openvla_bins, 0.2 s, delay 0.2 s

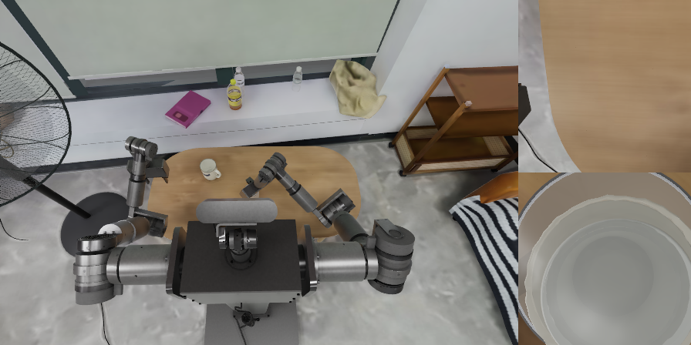R -32 89 1291, -19 27 94, 77 -56 32, 65. L -477 40 1276, -1 49 87, 100 -4 3, 80. Camera 1227, 0 -50 -86

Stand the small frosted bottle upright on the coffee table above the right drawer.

149 109 128 128 129 128 186 128 128 128 128 128 128 255
